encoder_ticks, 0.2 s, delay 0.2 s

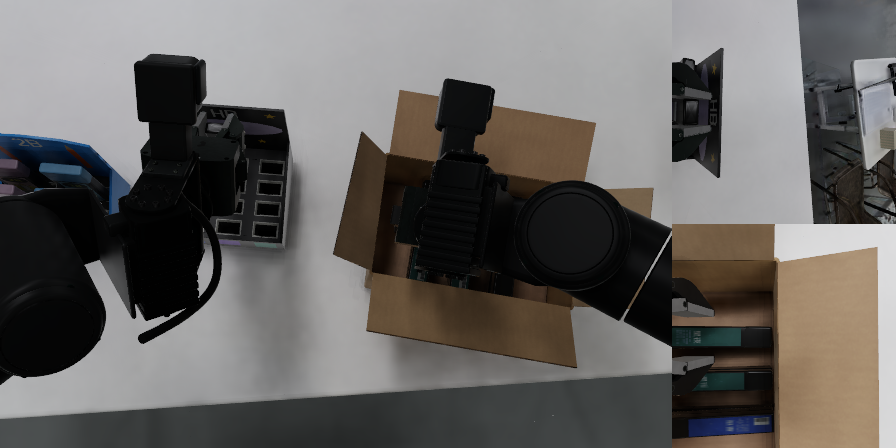R joints -72 -27 93 -80 -144 19 -67, 495 -80 91, 18 -4 -98, -19 -98 1, 35. L joints -55 43 -66 -99 96 29 55, 576 146 177, 71 -6 -70, -8 -100 0, 23. Camera 326 28 803, 24 -1 -97, 0 -100 0
1233,1735,3108,1143,409,2260,1287,35,1426,2538,1293,918,3138,2374,2674,23

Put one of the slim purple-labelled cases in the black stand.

1242,1743,3114,1158,418,2259,1301,34,1427,2525,1285,944,3123,2369,2658,10
